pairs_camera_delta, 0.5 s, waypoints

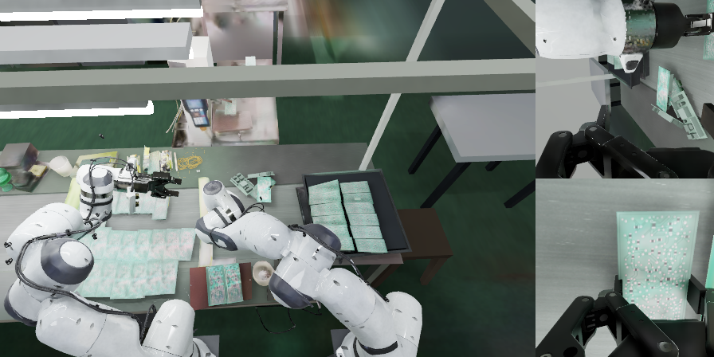R -188 223 1327, 0 56 83, -99 10 -6, 61. L -340 39 1178, 94 16 31, -34 54 77, 88. Camera 1250, 0 -57 -82

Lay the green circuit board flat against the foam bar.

R: position x=-13 y=+9 z=+10 rotation rx=+0.0 ry=-0.3 rz=-0.5 grip=-35 | L: position x=+0 y=+0 z=+0 grip=-1
